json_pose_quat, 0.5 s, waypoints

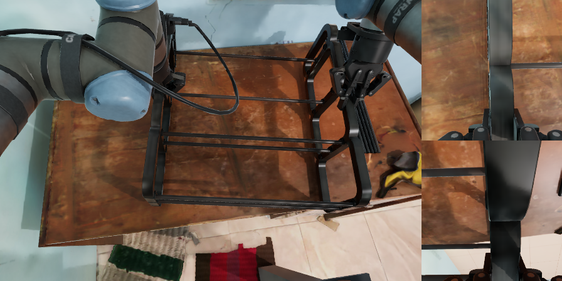R 476 -356 202, -53 8 -85, -16 -99 1, 23. L 549 99 202, 13 -3 -99, -16 -99 1, 23. Camera 207 42 728, 37 -9 -93, -12 -99 5
{"right": {"position": [0.476, -0.356, 0.202], "rotation": [0.019, -0.958, 0.076, 0.276], "gripper": 0.023}, "left": {"position": [0.549, 0.099, 0.202], "rotation": [0.009, 0.995, -0.078, 0.068], "gripper": 0.023}}

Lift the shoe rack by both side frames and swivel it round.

{"right": {"position": [0.501, -0.370, 0.202], "rotation": [0.011, -0.959, 0.048, 0.279], "gripper": 0.000}, "left": {"position": [0.547, 0.088, 0.201], "rotation": [0.008, 0.997, -0.050, 0.064], "gripper": 0.000}}
